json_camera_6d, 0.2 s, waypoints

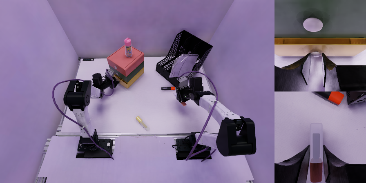R 289 38 871, -27 -8 96, 89 -39 22, 25. L -158 -84 1001, 63 -48 61, 76 54 -37, 21. Camera 854, -2 -52 -85
{"right": {"position": [0.289, 0.038, 0.871], "rotation": [-0.361, -0.916, -0.176, 0.891, -0.394, 0.224], "gripper": 0.025}, "left": {"position": [-0.158, -0.084, 1.001], "rotation": [0.148, -0.694, -0.704, 0.760, 0.535, -0.368], "gripper": 0.021}}

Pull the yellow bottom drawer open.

{"right": {"position": [0.289, 0.038, 0.871], "rotation": [-0.361, -0.916, -0.175, 0.891, -0.394, 0.225], "gripper": 0.000}, "left": {"position": [-0.189, -0.048, 0.978], "rotation": [0.151, -0.684, -0.713, 0.758, 0.544, -0.361], "gripper": 0.000}}
